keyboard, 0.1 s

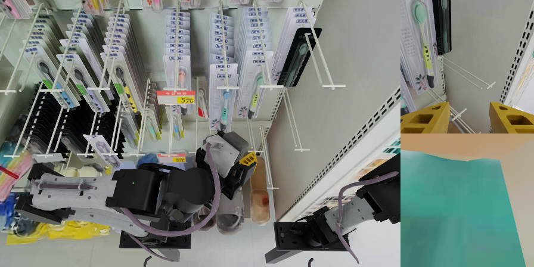R 594 582 412, 2 56 83, 100 2 -4, 94. L 78 522 254, 71 18 68, 70 -7 -71, 32. Camera 1371, -2 87 49, 100 2 0

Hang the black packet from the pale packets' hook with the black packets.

L> d11 r4 w2 i1 q1 x1
